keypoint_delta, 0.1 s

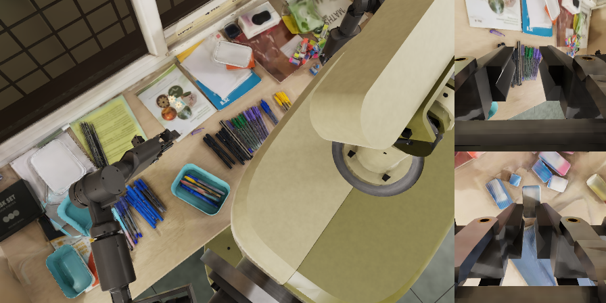R 358 1227 711, -1 100 1, 95 0 30, 9. L -154 1014 356, 39 71 59, 57 -69 45, 23. Base. Camera 1287, 0 95 30, 100 0 0

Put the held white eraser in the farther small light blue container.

R500500500506500502494500498 L496491502502494505496501503 B500500500
